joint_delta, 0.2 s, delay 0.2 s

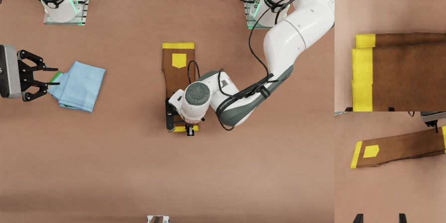R joints 21 19 -21 -83 42 78 -90, 552 -313 389, -36 58 -73, 93 11 -36, 39. L joints 2 63 -53 -77 51 114 28, 593 109 52, -3 -2 -100, -100 -5 3, 39. Camera 873 28 1040, -32 -1 -95, -2 100 0

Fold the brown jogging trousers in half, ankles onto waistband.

R500500500500500500500499 L476534528533526522506499
